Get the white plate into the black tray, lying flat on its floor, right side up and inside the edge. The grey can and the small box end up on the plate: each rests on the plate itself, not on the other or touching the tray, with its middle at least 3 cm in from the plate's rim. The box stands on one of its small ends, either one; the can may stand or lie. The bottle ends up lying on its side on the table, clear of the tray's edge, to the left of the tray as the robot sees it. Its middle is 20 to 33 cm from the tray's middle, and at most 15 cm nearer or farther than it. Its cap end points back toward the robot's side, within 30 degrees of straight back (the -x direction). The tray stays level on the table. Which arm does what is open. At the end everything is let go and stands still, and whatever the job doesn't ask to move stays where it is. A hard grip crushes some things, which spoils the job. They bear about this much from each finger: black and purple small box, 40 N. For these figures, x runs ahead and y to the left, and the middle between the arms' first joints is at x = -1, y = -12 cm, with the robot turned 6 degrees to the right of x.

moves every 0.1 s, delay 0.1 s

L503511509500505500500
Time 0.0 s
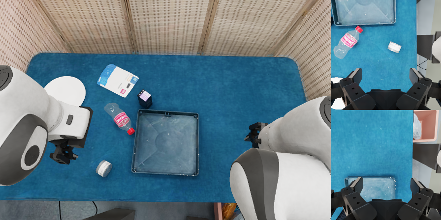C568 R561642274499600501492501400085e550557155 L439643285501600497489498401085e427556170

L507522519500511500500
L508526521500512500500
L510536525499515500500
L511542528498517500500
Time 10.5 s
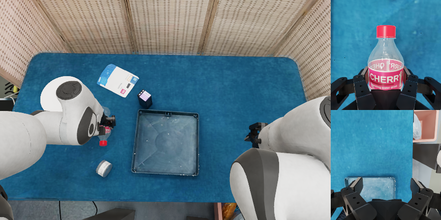C568 R561642274499600501492501400085e550557155 L436704314501600498400501490055e432556238

L498500496
L498500497
L498499497
L498498498
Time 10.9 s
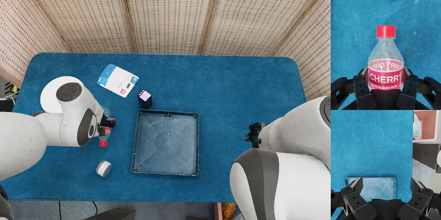C568 R561642274499600501492501400085e550557155 L436705313501600499400501491055e432556238

L499497499
L499497500
L500497500
L500497499
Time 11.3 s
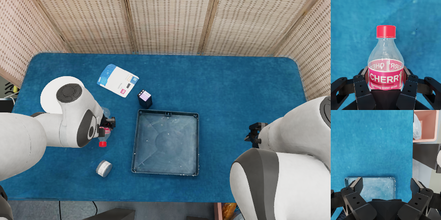C568 R561642274499600501492501400085e550557155 L436704313500600499400500492055e432556238

L500498499
L500498499
hold
hold
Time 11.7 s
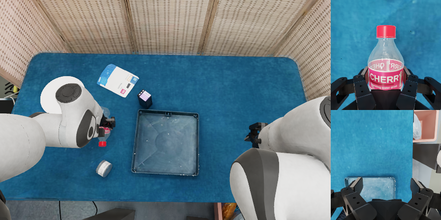C568 R561642274499600501492501400085e550557155 L436704313500600499400500492055e432556237

hold
hold
L500505499
L500508499
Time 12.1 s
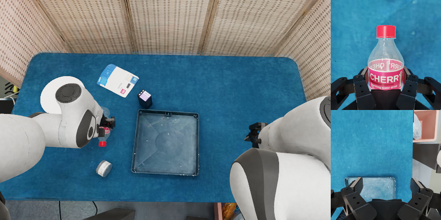C568 R561642274499600501492501400085e550557155 L436704313500600499400500491055e432556237

L500511500
L500511501
L500513503
L500516504
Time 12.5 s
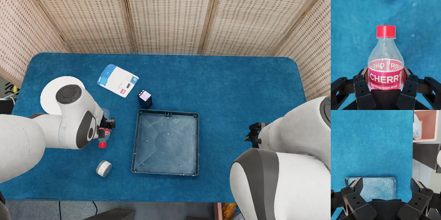C568 R561642274499600501492501400085e550557155 L436704312500600499400500491055e432556237

L500518505
L501519505
L500517505
L500514505
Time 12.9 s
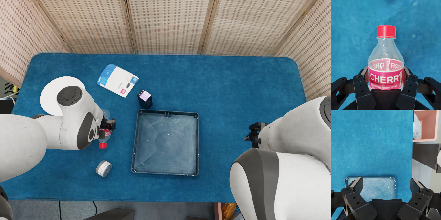C568 R561642274499600501492501400085e550557155 L436706312500600499400500491055e432556238

L500512506
L500510506
L500510506
L500509506
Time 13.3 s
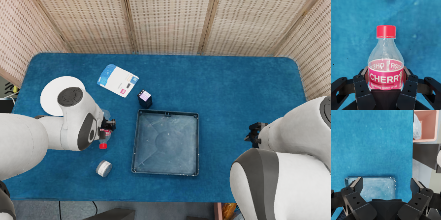C568 R561642274499600501492501400085e550557155 L436708312500600499400500491055e432557240

L500508505
L500504506
L500501505
L500500503
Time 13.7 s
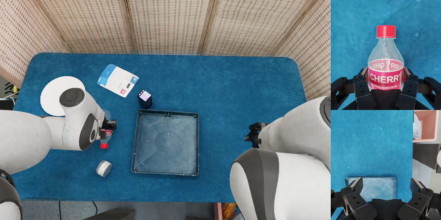C568 R561642274499600501492501400085e550557155 L436709313500600499400500491055e432558242

hold
hold
hold
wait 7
L500499498500500500530
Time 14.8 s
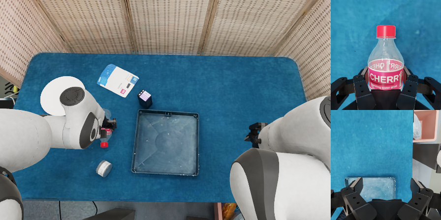C568 R561642274499600501492501400085e550557155 L436709313500600500400500491055e432558242

L500499498500500500530
L500499498500500500530
L500499498500500500523
L500499499500500500511
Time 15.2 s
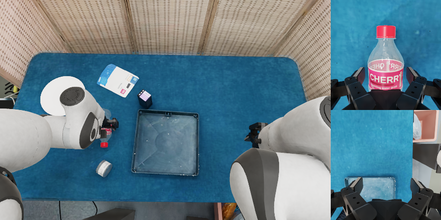C568 R561642274499600501492501400085e550557155 L436709313500600499400500491085e432558242

hold
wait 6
L500481499
L500463499
L493446505502499501500
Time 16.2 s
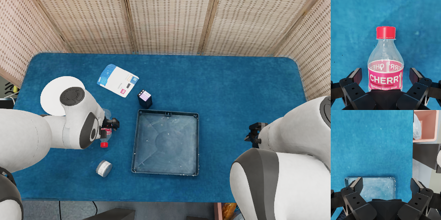C568 R561642274499600501492501400085e550557155 L436706313500600498400500491085e431556238

L485433510505498502500
L475443516512494505500
L468458519517491507500
L466478518519489509500
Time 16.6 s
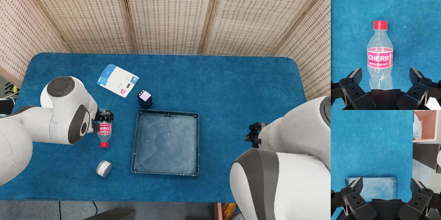C568 R561642274499600501492501400085e550557155 L429691318495600507401496486085e430553229

L467492517521489509500
L470499516520489508500
L480501512515492504500
L482501515514493503500
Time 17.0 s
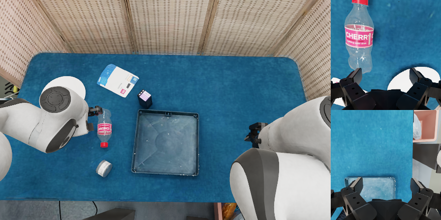C568 R561642274499600501492501400085e550557155 L419689323482595526404489474085e427552226

L487502515511495502500
L478503519510493499500
L469503523509491496500
L466503525508491495500
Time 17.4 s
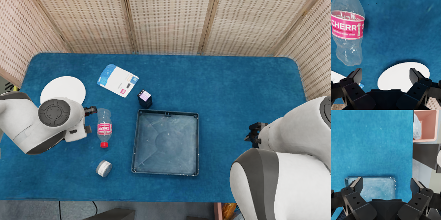C568 R561642274499600501492501400085e550557155 L411688325478591535407491464085e425553228

L460504523506491493500
L458505521504490491500
L456505519503490488500
L465504517502494491500
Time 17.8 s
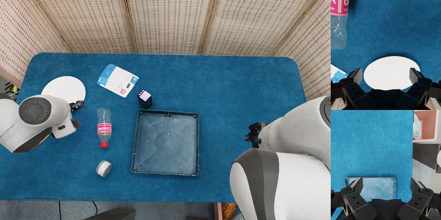C568 R561642274499600501492501400085e550557155 L400688328480592535412499453085e422554231

L470504513504495489500
L479503511505496490500
L482503509505496489500
L482503505506496490500
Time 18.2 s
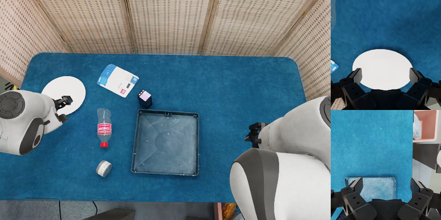C568 R561642274499600501492501400085e550557155 L391689331487592536416509447085e417555232

L482504503506495489500
L483502503507495490500
L482503502508495488500
L485502504508496489500
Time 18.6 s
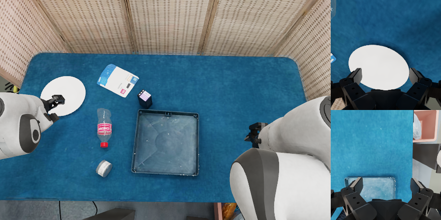C568 R561642274499600501492501400085e550557155 L386688330494592538421519442085e410556230

L482502503510494485500
L478502502512492482500
L474502502514490479500
L472502503515489477500
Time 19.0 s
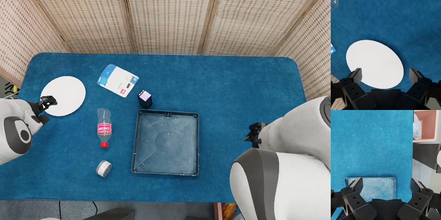C568 R561642274499600501492501400085e550557155 L379689328503590543430533436085e397559223

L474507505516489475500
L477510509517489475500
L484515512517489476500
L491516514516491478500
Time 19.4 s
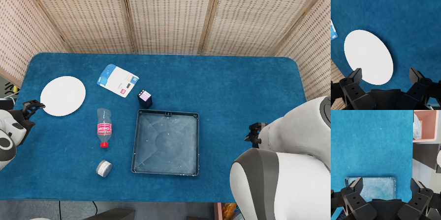C568 R561642274499600501492501400085e550557155 L371692325515584553448552432085e379568212

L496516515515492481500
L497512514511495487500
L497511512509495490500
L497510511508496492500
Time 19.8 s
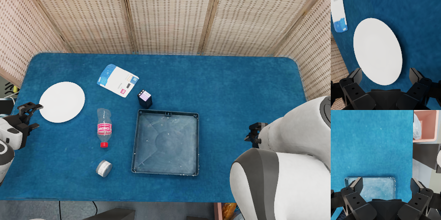C568 R561642274499600501492501400085e550557155 L371696326524575561462565434085e366580205

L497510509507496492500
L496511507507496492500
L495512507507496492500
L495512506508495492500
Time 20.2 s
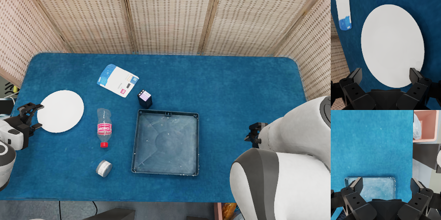C568 R561642274499600501492501400085e550557155 L371698327527571565470570435085e361587202

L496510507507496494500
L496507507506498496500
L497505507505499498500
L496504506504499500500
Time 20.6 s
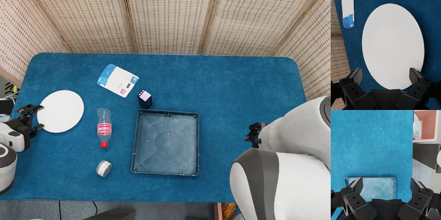C568 R561642274499600501492501400085e550557155 L371700327528569567475573436085e359591200

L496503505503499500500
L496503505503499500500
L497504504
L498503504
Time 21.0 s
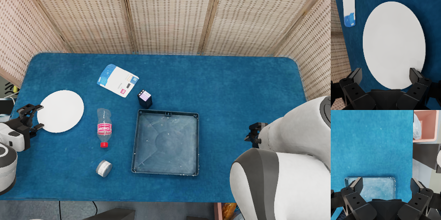C568 R561642274499600501492501400085e550557155 L370700328528568568476574437085e358592200

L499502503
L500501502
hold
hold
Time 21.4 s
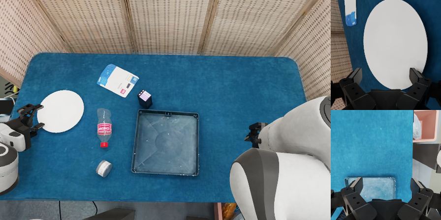C568 R561642274499600501492501400085e550557155 L370701329528566570476575439085e357595199

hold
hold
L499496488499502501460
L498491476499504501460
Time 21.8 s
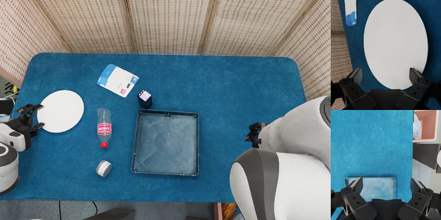C568 R561642274499600501492501400085e550557155 L370701329528566570476575439077e357595197

L497493461499506501460
L499495448499508500460
L502497452498508500470
L505501454498508500479
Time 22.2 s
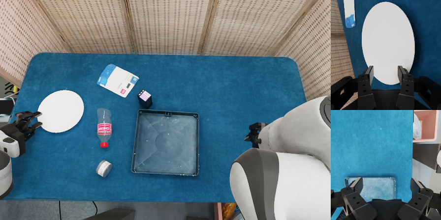C568 R561642274499600501492501400085e550557155 L367700320531565569473576440035e358594191

L507504458498508501489
L510509470498506501500
L510513480498505501500
L511516489498504500500
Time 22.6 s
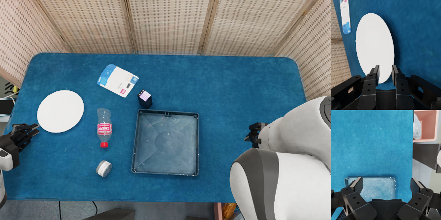C568 R561642274499600501492501400085e550557155 L366702312533566568471575441024e360595183

L511518494499504500500
L511517499499503500500
L510517502
L507513505
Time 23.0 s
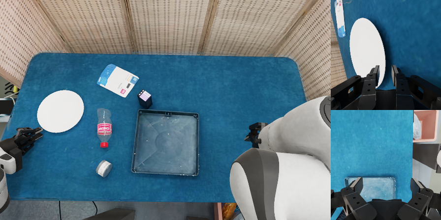C568 R561642274499600501492501400085e550557155 L368707310535567566470574440024e359596184

L505510506
L503506506
L502503506
L502502505
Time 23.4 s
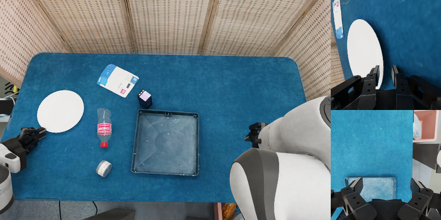C568 R561642274499600501492501400085e550557155 L369709311535567566470575441024e358597186

L502502505
L502502505
L503502505
L503502505
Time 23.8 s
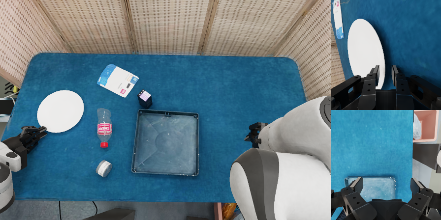C568 R561642274499600501492501400085e550557155 L370709312535567566469575441024e357598187

L503502505
L503502505
L502502505
L502502505
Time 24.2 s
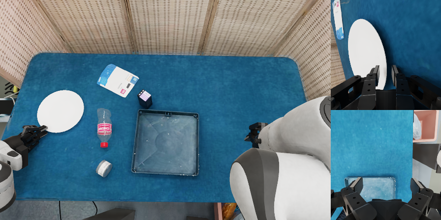C568 R561642274499600501492501400085e550557155 L370709313535567566468575441024e357598188

L502502506
L503502506
L503502506
L503502506
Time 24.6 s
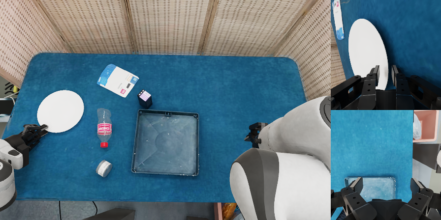C568 R561642274499600501492501400085e550557155 L371709315535567566468575442024e357598189

L503502506
L503502506
L503502506
L503502506
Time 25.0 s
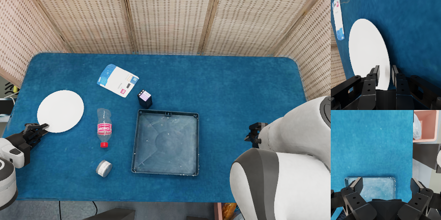C568 R561642274499600501492501400085e550557155 L372709316535567566467575442024e356598190

L502502506
L502501505
L501501503
L501501502
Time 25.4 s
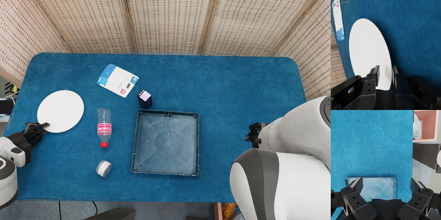C568 R561642274499600501492501400085e550557155 L372709317535567566467575442024e356599191

L501501502
L501501502
L501501502
hold
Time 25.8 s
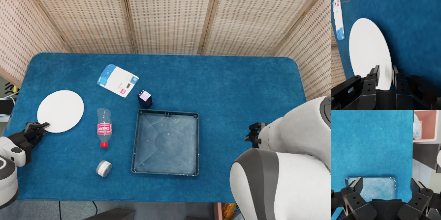C568 R561642274499600501492501400085e550557155 L372709317535567566468575441024e356599191

hold
hold
hold
hold
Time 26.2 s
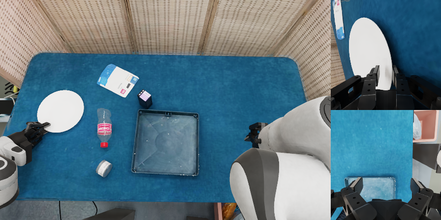C568 R561642274499600501492501400085e550557155 L372709317535567566469575441024e356599191

hold
L500499500500500500476
L500499500500500500476
L500499500500500500477
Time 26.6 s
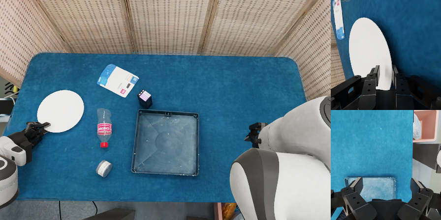C568 R561642274499600501492501400085e550557155 L372709317535567566469575441011e356599191

L500500500500500500489
L500500499500500500489
L500500499500500500489
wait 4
L500482499
L500463499
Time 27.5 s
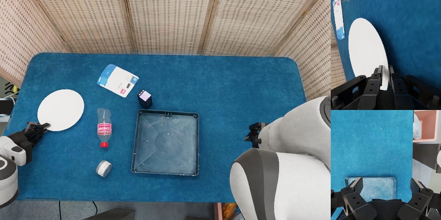C568 R561642274499600501492501400085e550557155 L372709318535566566469575442011e356598190

L500441498
L501427492498501500490
L502423484495501501493
L504425479493501502494
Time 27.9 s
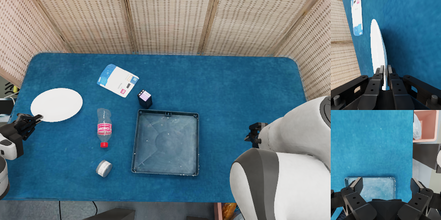C568 R561642274499600501492501400085e550557155 L370688323535561571471579446006e361593184

L517431479492502502494
L530438481492503502494
L544458484492510501494
L552476486493517501494
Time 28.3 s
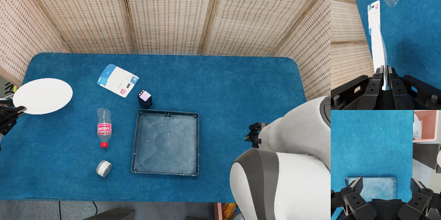C568 R561642274499600501492501400085e550557155 L374663320536563569468578446006e371583175

L543493488494516501494
L544501490495518500494
L547504491497521501494
L543504493498519501494
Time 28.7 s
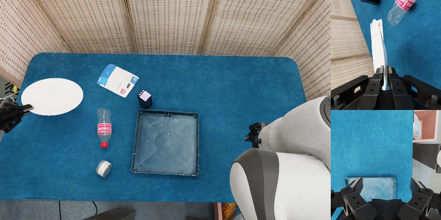C568 R561642274499600501492501400085e550557155 L386661318546566559460575448006e374580174

L547502496499521501494
L551501497500524500494
L545500497500521500494
L546498498501523500494
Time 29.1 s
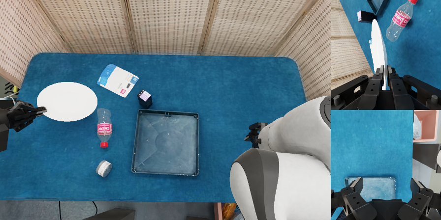C568 R561642274499600501492501400085e550557155 L398662317555567549450574455006e372580177

L548496498501524499494
L541496498501522499494
L544496498502523499494
L547497498502524499494
